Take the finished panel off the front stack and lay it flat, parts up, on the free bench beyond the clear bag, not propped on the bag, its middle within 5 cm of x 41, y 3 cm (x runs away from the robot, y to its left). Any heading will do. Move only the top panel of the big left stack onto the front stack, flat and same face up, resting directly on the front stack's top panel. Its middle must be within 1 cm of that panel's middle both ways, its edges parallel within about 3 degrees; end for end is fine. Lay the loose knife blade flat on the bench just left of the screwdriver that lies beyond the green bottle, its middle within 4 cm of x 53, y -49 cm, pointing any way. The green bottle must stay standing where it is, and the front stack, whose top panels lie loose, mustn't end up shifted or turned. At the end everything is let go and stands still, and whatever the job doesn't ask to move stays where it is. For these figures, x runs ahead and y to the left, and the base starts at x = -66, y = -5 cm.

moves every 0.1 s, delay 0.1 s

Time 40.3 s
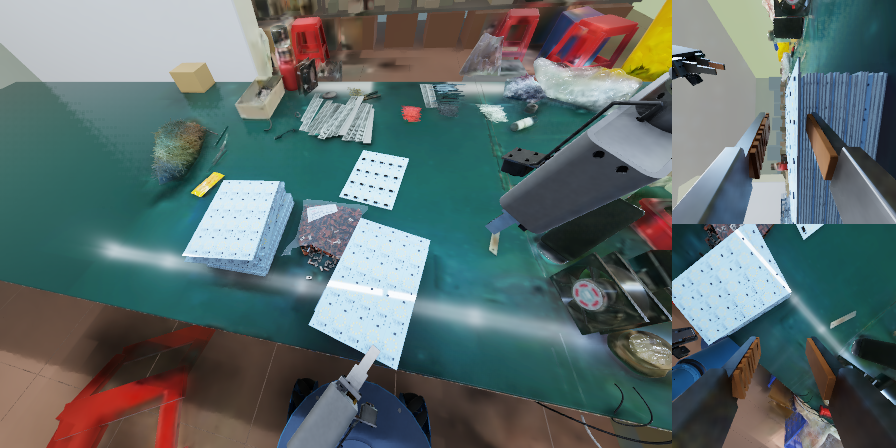C555 R548565295490598515583500556036 L504608260566502575499600498028 E508556

L488501493
L488501493
L489500494499500501500
L490499499499500502472
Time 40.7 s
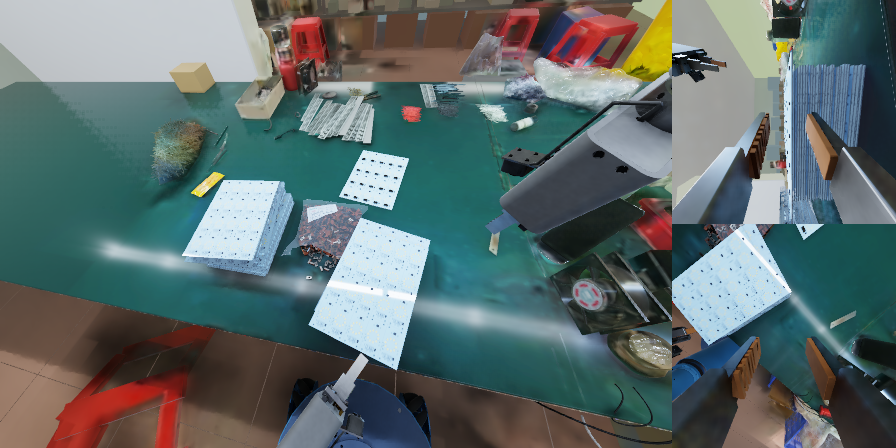C555 R548565295490598515583500556036 L499608257566504575498600497028 E508556

L490498504499500501472
L494499503
hold
L502500504
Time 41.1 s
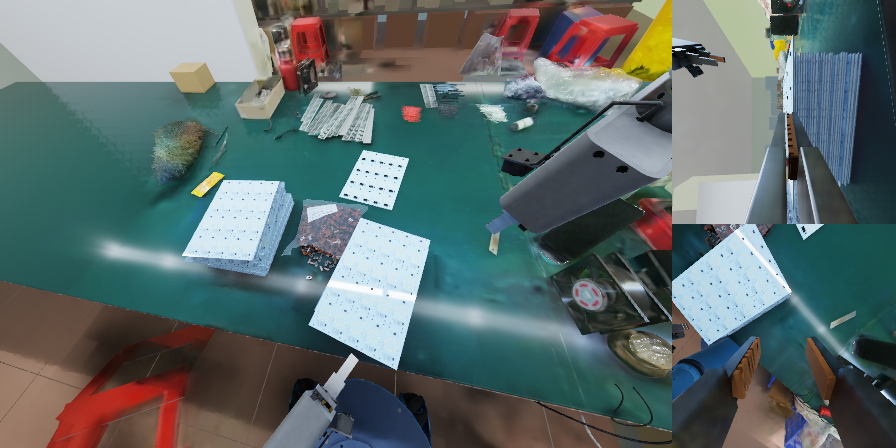C555 R548565295490598515583500556036 L497608258566505575497600496000 E508556

L504499507
L504499508
L503500509
L503500510
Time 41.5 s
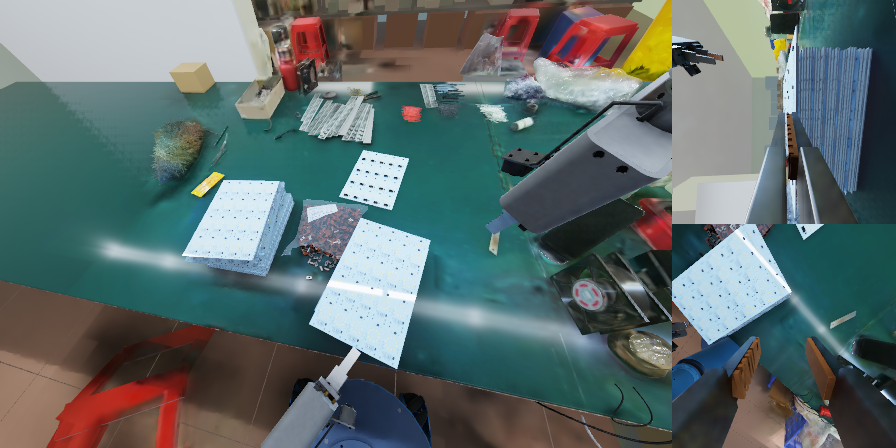C555 R548565295490598515583500556036 L498608261566505575497600496000 E508556

L504500510
L504500509
L504500509
L502499506
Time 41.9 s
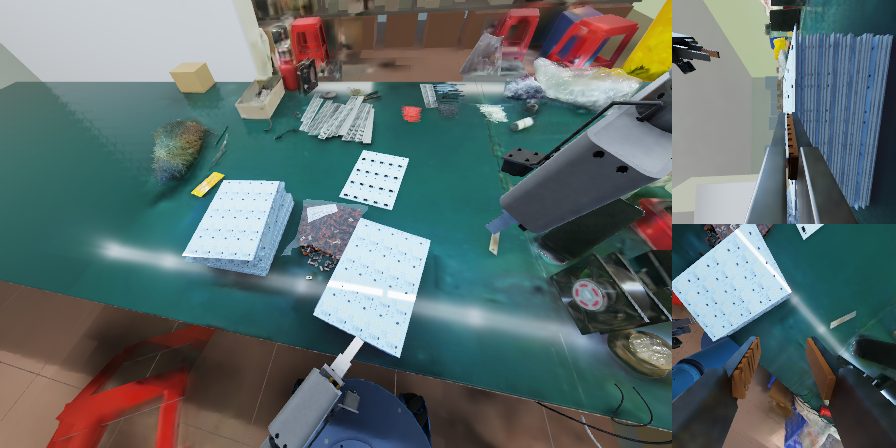C555 R548565295490598515583500556036 L500608265566505575497600496000 E508556

L501499502
L496498496
L491495493
L490495493
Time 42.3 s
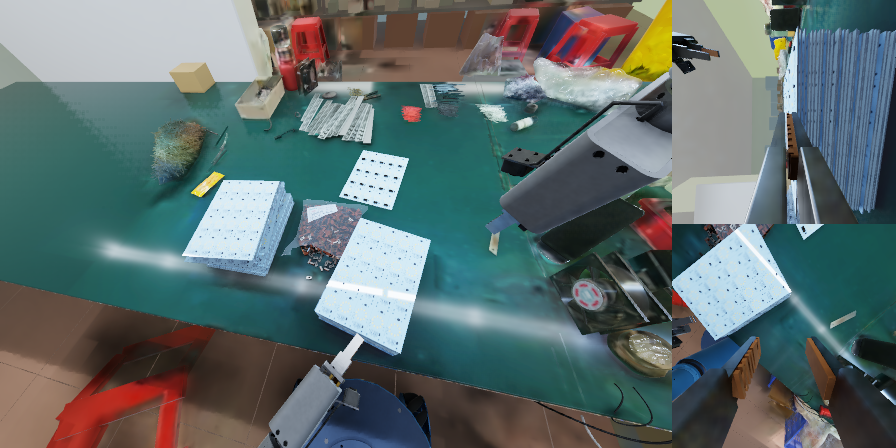C555 R548565295490598515583500556036 L498607264566505575497600496000 E508556

L490495492
L490495492
L490493493505500497540
L490492493509500493540
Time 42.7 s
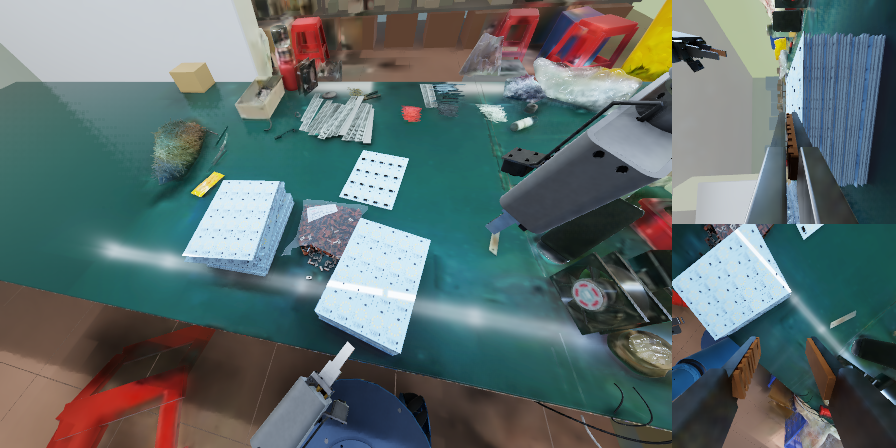C555 R548565295490598515583500556036 L494604261566501575500600499022 E508556

L490492492511500492518
L490491491511500491500
L495479495506500495500
L499468499
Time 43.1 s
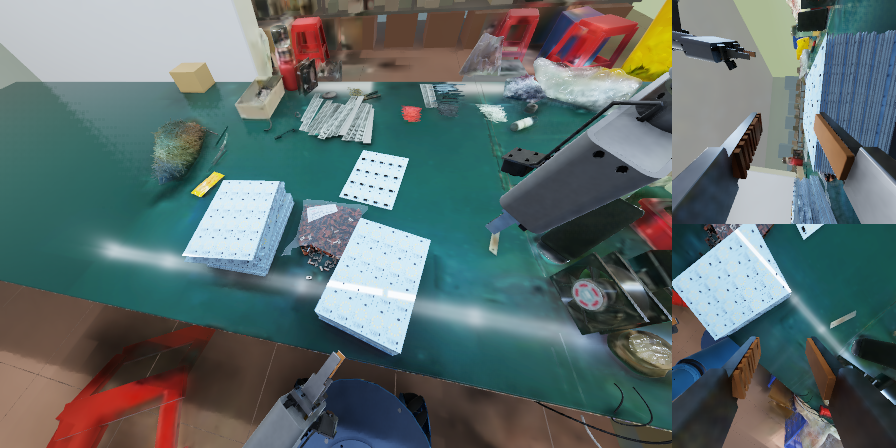C555 R548565295490598515583500556036 L490598258565484574510599512040 E508556

L499479500
L500495500
hold
hold
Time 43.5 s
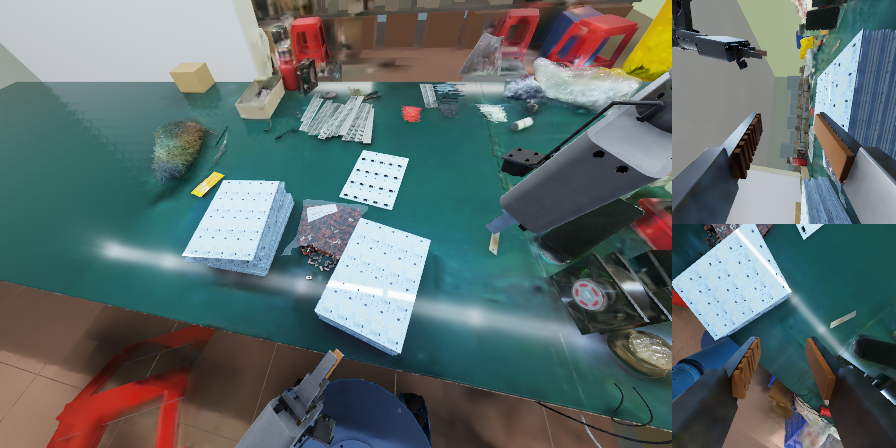C555 R548565295490598515583500556036 L490593258565484574511599512040 E508556

hold
B503501506
B507502512
B511502516
B513503519
B513503519
B513503519
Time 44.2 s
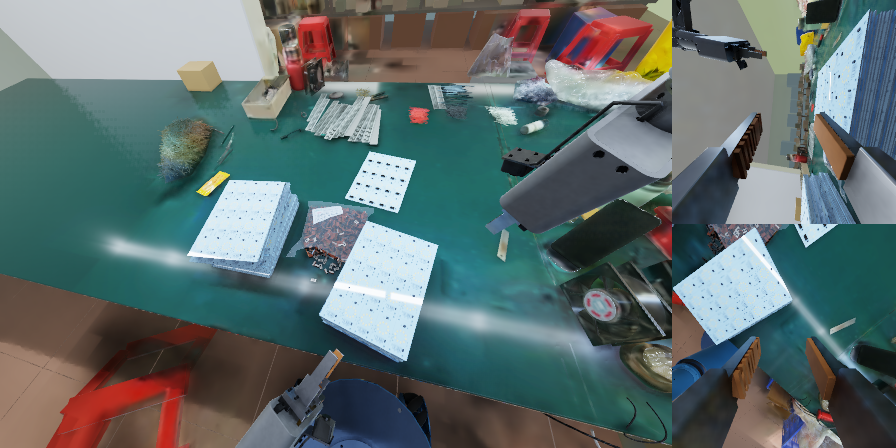C555 R547567298489598515582500557036 L489595261564484575511599512040 E508556

B513503520
B514503520
B514503520
B514503520
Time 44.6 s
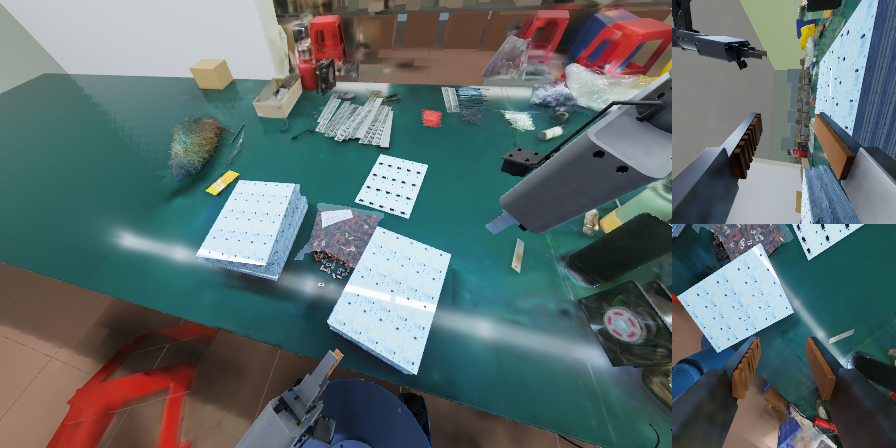C554 R550561296489598515582500557036 L492589258564484575511599512040 E508556

B514503519
B513503519
B513503519
B513503520
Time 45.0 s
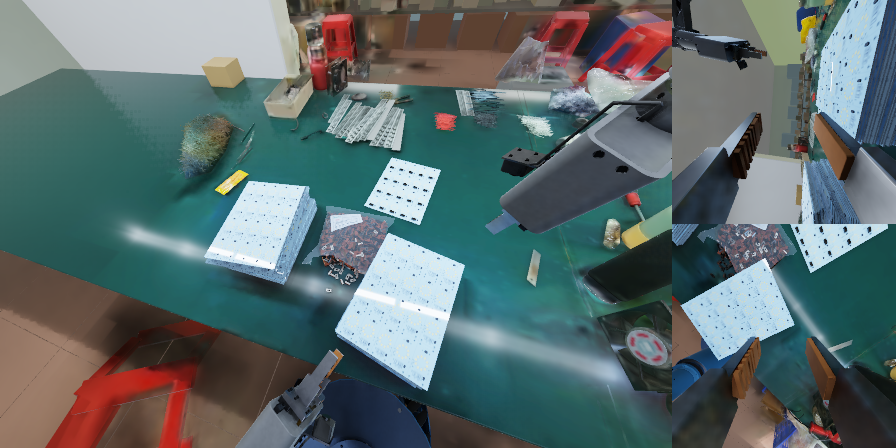C556 R550566294489598515582500557036 L492593257564484575511599512040 E508556

B514503520
B514503520
B514503520
B514503519
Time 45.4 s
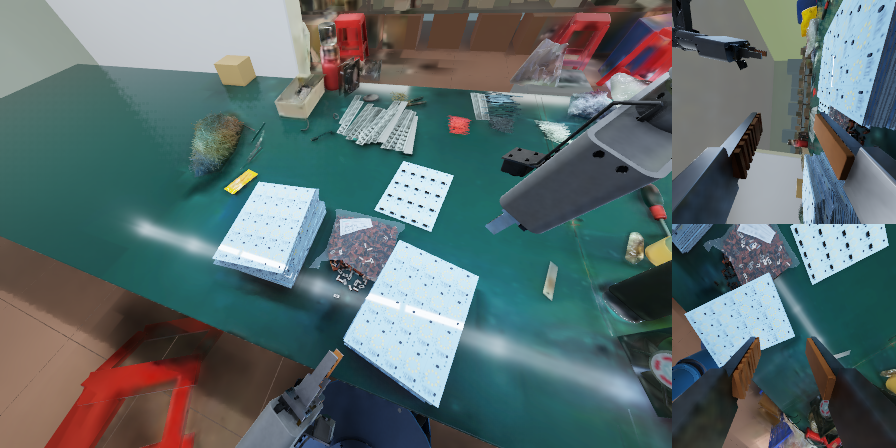C556 R553563295489598515582500557036 L496591258564484575511599512040 E508556

B514503520
B514503519
B514503520
B513502520
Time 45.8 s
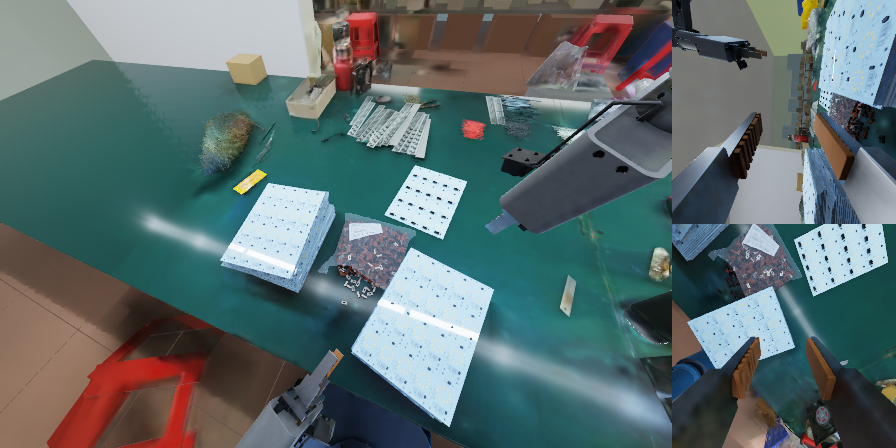C555 R547561297489598515582500557036 L489589260563484576511599512040 E508556

B513502520
B513503520
B514503519
B514503519
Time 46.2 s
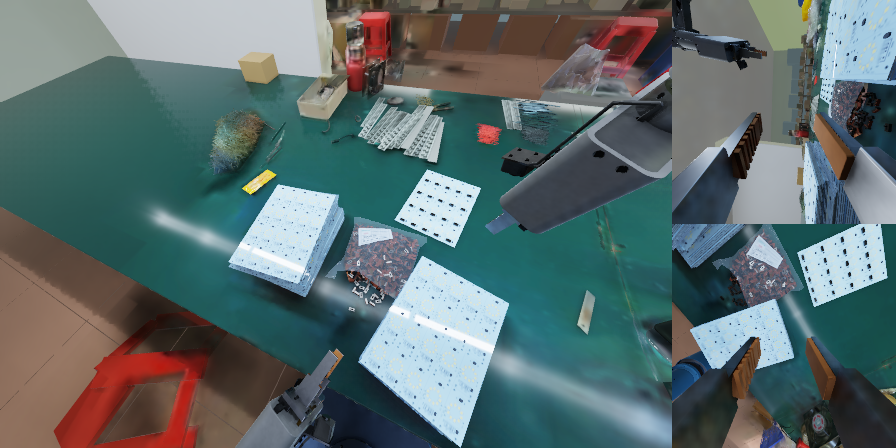C556 R548568298490598515583500556036 L490596261565484575511599512040 E508556

B514503519
B514503519
B513503520
B513503520
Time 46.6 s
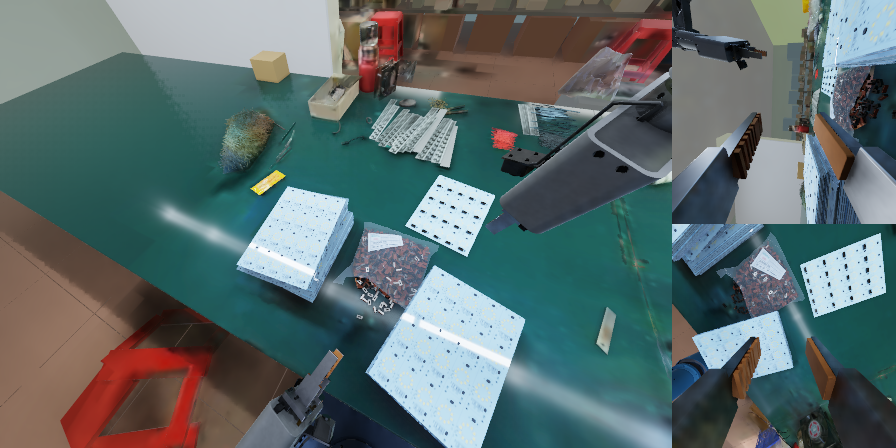C555 R549565295490598515583500556036 L491592258564484575511599512040 E508556

B513502520
B514502520
B514502520
B510502514
